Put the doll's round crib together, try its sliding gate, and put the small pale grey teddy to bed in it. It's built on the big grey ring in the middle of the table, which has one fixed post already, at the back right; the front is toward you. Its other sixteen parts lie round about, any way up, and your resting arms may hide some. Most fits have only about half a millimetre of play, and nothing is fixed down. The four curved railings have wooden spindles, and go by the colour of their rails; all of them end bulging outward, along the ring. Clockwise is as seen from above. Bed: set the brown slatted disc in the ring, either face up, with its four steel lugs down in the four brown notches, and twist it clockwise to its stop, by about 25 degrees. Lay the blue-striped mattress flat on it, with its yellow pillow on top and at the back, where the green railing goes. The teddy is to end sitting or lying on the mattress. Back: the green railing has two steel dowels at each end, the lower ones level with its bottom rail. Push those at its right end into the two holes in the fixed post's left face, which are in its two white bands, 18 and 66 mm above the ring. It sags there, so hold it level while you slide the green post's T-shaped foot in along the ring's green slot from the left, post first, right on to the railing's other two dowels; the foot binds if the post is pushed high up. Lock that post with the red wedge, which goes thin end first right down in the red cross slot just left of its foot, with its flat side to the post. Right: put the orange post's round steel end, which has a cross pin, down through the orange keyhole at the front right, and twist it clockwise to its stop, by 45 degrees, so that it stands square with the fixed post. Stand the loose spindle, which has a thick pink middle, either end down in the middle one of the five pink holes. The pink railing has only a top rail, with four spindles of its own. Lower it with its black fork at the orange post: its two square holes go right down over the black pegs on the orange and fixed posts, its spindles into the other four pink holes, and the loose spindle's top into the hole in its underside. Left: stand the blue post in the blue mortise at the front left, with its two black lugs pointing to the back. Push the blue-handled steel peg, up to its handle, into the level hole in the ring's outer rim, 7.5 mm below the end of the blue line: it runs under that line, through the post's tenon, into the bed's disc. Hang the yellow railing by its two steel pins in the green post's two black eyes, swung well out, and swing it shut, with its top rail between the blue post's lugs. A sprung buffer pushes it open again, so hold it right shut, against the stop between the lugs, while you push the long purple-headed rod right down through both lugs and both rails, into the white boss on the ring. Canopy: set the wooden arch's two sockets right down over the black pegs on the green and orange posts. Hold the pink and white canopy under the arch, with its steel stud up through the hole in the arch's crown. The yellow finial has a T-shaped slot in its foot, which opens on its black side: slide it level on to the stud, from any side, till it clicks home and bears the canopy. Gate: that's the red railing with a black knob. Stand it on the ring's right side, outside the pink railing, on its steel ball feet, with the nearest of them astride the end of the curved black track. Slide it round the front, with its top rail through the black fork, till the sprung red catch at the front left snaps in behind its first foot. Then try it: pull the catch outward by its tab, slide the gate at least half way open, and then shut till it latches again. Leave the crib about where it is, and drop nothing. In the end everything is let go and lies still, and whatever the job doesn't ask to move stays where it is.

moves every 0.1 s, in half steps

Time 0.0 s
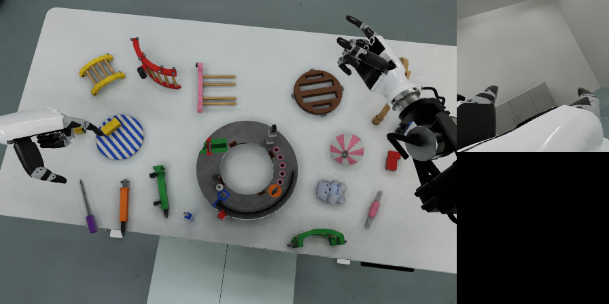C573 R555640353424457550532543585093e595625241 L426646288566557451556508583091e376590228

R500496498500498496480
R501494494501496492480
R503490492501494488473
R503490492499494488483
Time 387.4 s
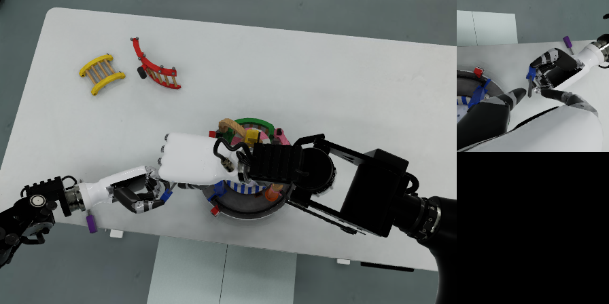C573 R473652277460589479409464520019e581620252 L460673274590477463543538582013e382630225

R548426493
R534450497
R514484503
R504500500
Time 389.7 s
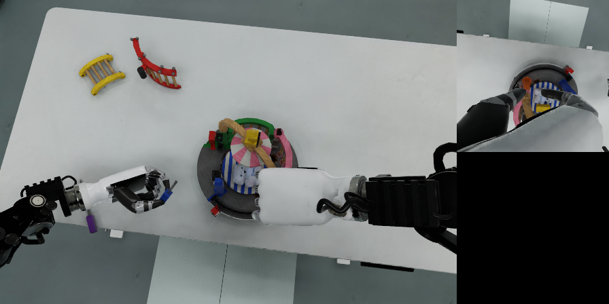C573 R518644263496599490400496499019e601576227 L460673274590477463543538582013e382630225

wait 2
R502504500e500498498
R509512505500502498500e498494498
R517524512e494490501
R528534519502504496500e492486501
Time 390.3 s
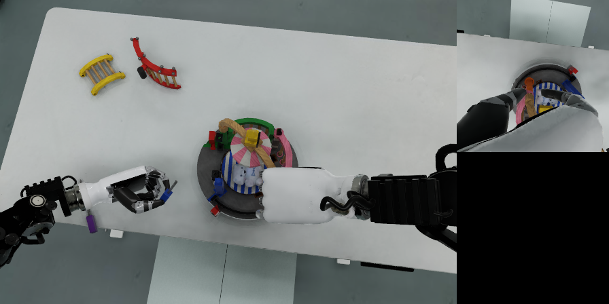C573 R521647264497599490400497500019e601575227 L460673274590477463543538582013e382630225

R538542522501506494500e488484501
R549548523501508494500e486480501
R559550524501508492500e484478502
R568550521501508492500e484478500
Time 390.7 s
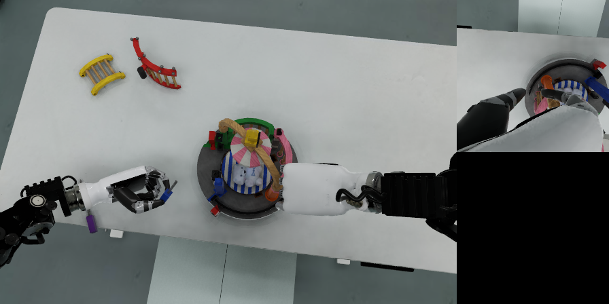C573 R531657268500600491400501505019e598571226 L460673274590477463543538582013e382630225

R574544519501510492500e484478500
R580540516503510490500e484478498
R580532512505508489500e484478498
R575524509503508492500e484480498
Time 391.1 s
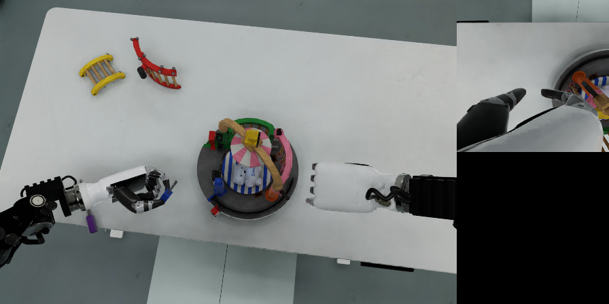C573 R546664270505600492401506511019e595567226 L460673274590477463543538582013e382630225

R565516506503508492500e488484497
R551510503503506494500e490488497
R530506503e494492499
R512502503e496498502
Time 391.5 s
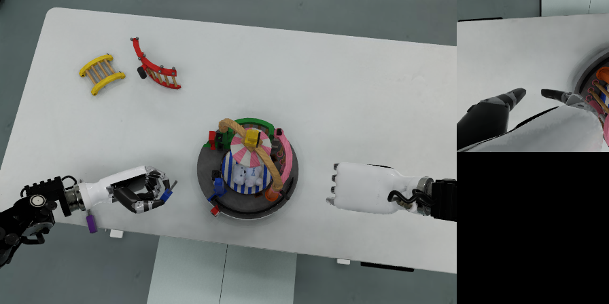C573 R555666271508599493401509515019e594565225 L460673274590477463543538582013e382630225

hold
hold
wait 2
L504498500e500500502
L512494497500502498491e501498508
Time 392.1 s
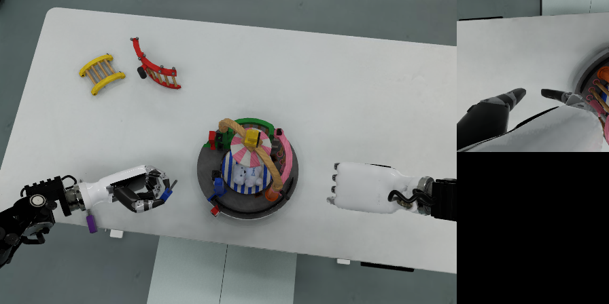C573 R555666271508599493402509515019e594565225 L461672274590477464543538582013e382630226

L527488491498506496491e504494518
L539478488497510494491e505488528
L547470485497512494491e506482536
L551466485498512496491e506476542
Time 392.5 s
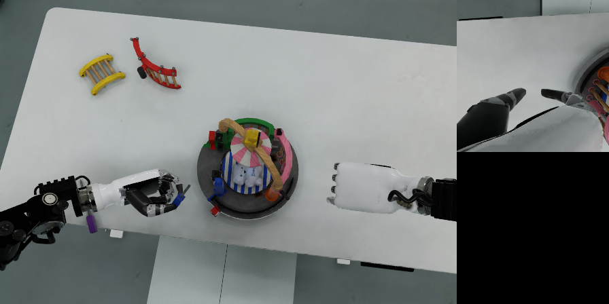C573 R555666271508599493402509515019e594565225 L468669271587472459549540577013e383627231

L550466481496514498491e506470546
L548468477492514501491e509464547
L544472476490512503491e511460547
L537474472490510505491e510454545
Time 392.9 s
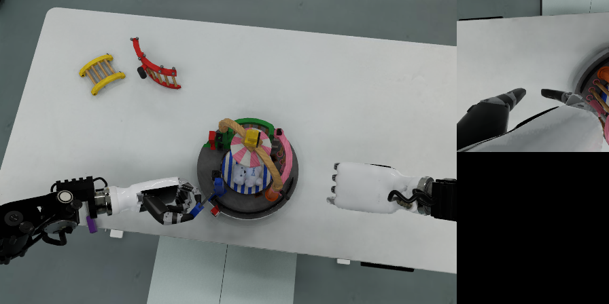C573 R555666271508599493402509515019e594565225 L476665267584469455554546570013e384621239

L530480473489508507491e512450543
L522486476487506511491e512448539
L512490481487504513491e513446533
L504494483487502515491e511446527
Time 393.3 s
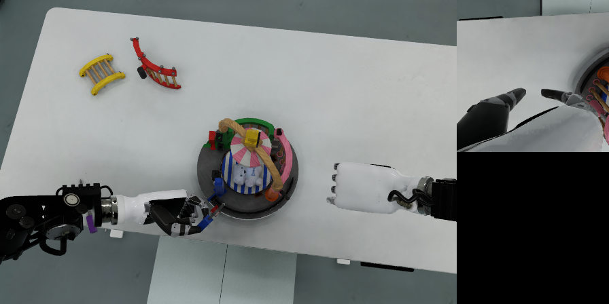C573 R555666271508599493402509515019e594565225 L480664261585470456552559562013e387612247

L497500486488498517491e510448523
L491502489488496517491e510450517
L487502493490496517491e509454513
L487502495491494515491e507460509
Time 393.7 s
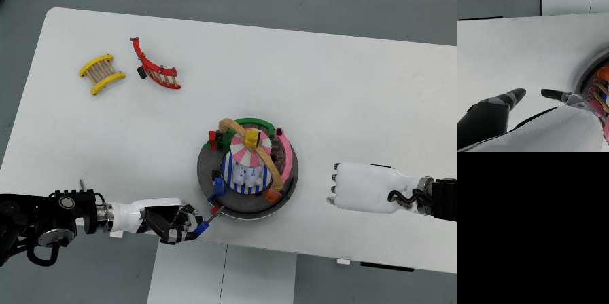C573 R555666271508599493402509515019e594565225 L478665258590478463540573555013e389601250

L488502497493494513491e507468505
L492502499495496509491e504478504
L496500500e502488502
Le500494500
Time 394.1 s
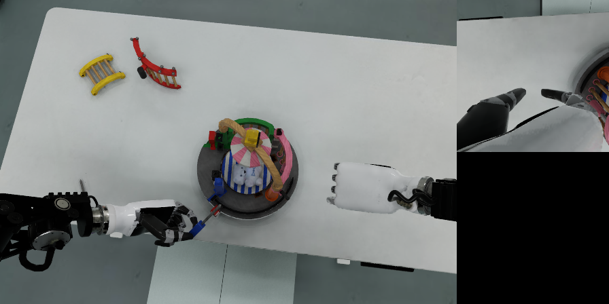C573 R555666271508599493402509515019e594565225 L476666258592482466535576554013e390597251

hold
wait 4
L504502500498500502491e504496504
L514506501497498508491e518488516
L528510503498498518491e535478531
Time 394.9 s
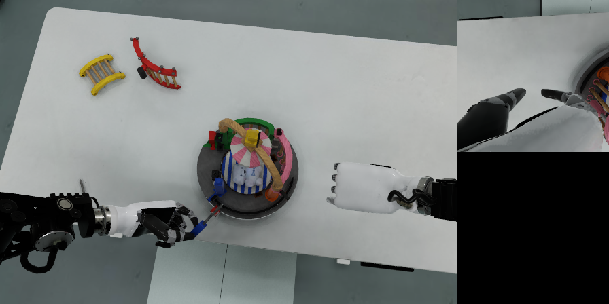C573 R555666271508599493402509515019e594565225 L478667258594486469530579553013e392595253

L536514502497500526491e554464541
L528524499498502536491e571450545
L506534497499502548491e584434542
L480536502504498558491e593422531
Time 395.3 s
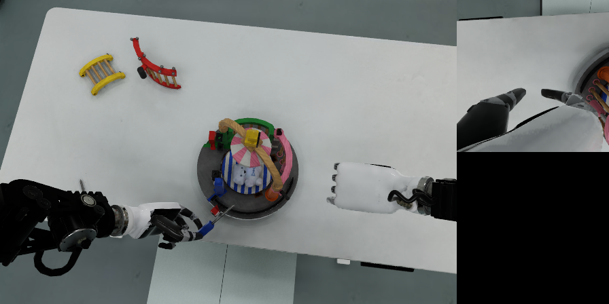C573 R555666271508599493402509515019e594565225 L480674258595514473501587550013e405586261

L451532511508496563491e594416517
L429524517510494563491e591418501
L420512524512490559491e580428492
L428500523513492547491e563442486
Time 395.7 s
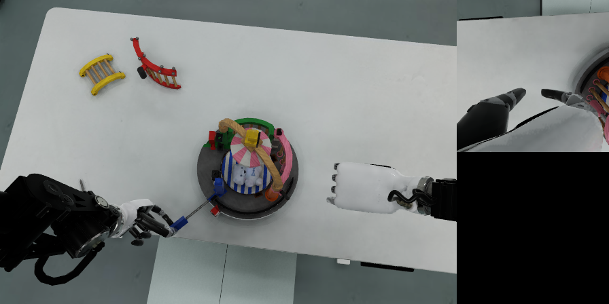C573 R555666271508599493402509515019e594565225 L466679261582554483461576552013e421572262

L453494517509496529491e539464488
L483494508503500512491e518484494
hold
hold
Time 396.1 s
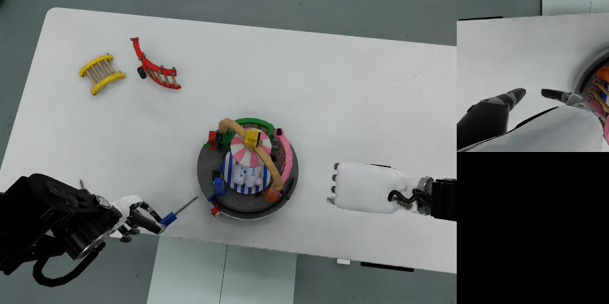C573 R555666271508599493402509515019e594565225 L462678263577562485454571554013e425568261

hold
hold
L504516500e505516512
L509548493e515550531
L514576481e524582544
